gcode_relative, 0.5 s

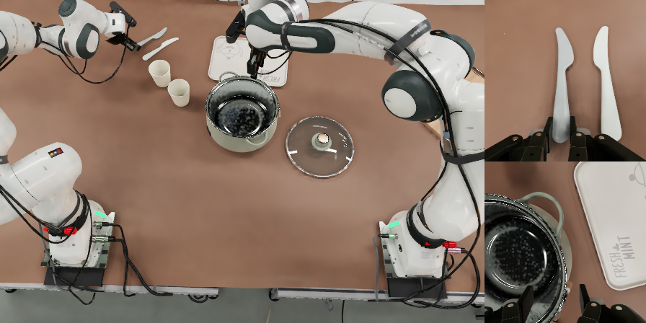R 488 -21 182, -9 3 -100, 92 -38 -9, 56. L 717 459 21, 35 -34 -87, -70 -71 0, 22. Camera -297 24 1180, 41 0 -91, 3 -100 2

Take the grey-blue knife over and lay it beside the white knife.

T1 G91 G1 X-0.3 Y-0.3 Z0.3 A0.0 B0.0 C0.0 S55.9
T2 G91 G1 X-0.4 Y0.2 Z0.2 A-0.1 B0.0 C-0.3 S45.7
